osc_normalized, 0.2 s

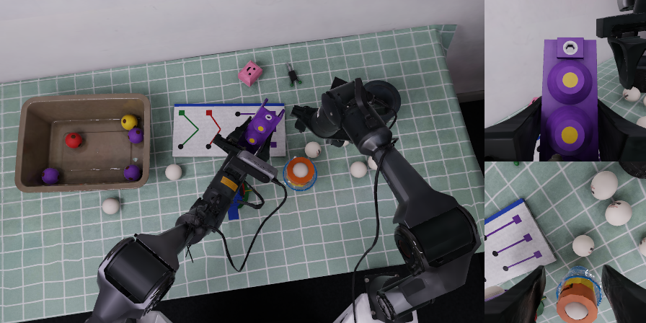R 366 -194 131, 6 4 -100, -53 -84 -7, 56. L 389 -66 142, 79 -61 -9, -61 -76 -21, 49. Camera 123 6 1002, 22 -3 -97, -14 -99 0

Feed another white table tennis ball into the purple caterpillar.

[-0.037, -0.023, -0.084, -0.032, 0.037, -0.011, -0.12, 0.000, 0.000, 0.000, 0.000, 0.000, 0.000, 0.24]
